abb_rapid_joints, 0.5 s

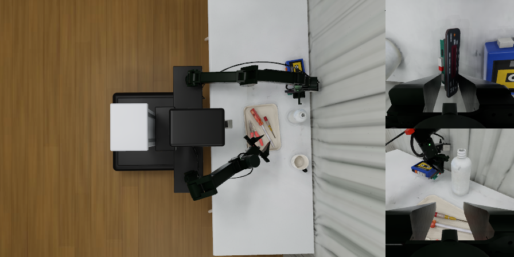R joints 20 89 38 25 -19 171, 377 -48 172, 66 63 -40, 67 -74 -4, 43. L joints -4 156 143 -60 7 -4, 579 207 43, 28 -14 -95, 2 99 -14, 26. Camera -3 -40 2009, 1 2 -100, 100 1 1
T_ROB_R: MoveAbsJ [19.8,89.0,38.2,25.3,-18.6,170.7], vmax, fine, tool0;
T_ROB_R: g_MoveTo 43.0;
T_ROB_L: MoveAbsJ [-4.0,156.5,143.0,-60.0,6.9,-4.1], vmax, fine, tool0;
T_ROB_L: g_MoveTo 26.0;

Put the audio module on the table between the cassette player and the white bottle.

T_ROB_R: g_MoveTo 44.4;
T_ROB_L: MoveAbsJ [-4.4,159.1,143.7,-58.9,7.1,-3.9], vmax, fine, tool0;
T_ROB_L: g_MoveTo 14.1;
